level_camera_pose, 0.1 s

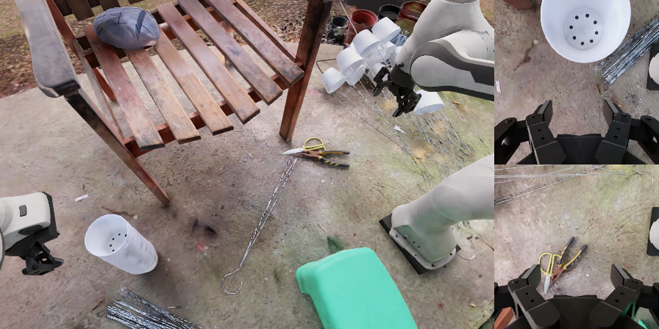R 430 651 565, 0 100 0, 43 0 -90, 85. L -437 637 128, 0 100 0, 43 0 -90, 62. Camera 969, 0 88 48, 100 0 0
R607663391500600500543500410085 L391659282500600500543500410062

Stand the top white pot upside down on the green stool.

L397653283500600499542499409062
